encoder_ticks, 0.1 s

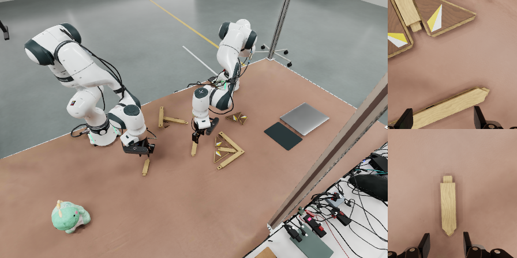R joints 48 -12 -25 -163 -11 152 69, 323 -373 102, 0 0 -100, -60 -80 0, 45. L joints -42 37 -18 -95 15 131 -93, 387 -40 99, 2 -1 -100, 47 -88 2, 75. Camera 1061 -512 1104, -56 36 -75, 53 85 1
2589,1908,1761,191,1922,3776,2839,45,1572,2469,1849,966,2216,3535,990,75

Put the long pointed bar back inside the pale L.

2589,1908,1761,191,1922,3776,2839,45,1630,2430,1775,884,2250,3550,1267,76
